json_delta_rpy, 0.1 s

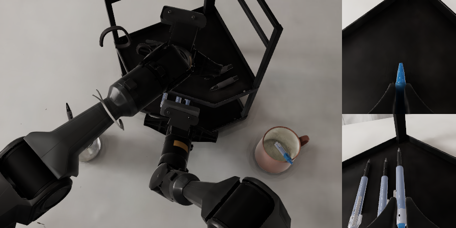R 406 -19 44, 91 -7 -41, -11 -99 -7, 10. L 455 -6 190, 56 -9 -82, -17 -98 -1, 11. Camera 3 -32 980, 38 5 -92, 12 -99 0

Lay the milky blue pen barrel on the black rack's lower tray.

{"right": {"position": {"x": 0.3, "y": -0.1, "z": 0.3}, "grip": 0.00}, "left": {"position": {"x": -0.8, "y": 0.0, "z": 0.0}, "grip": 0.00}}
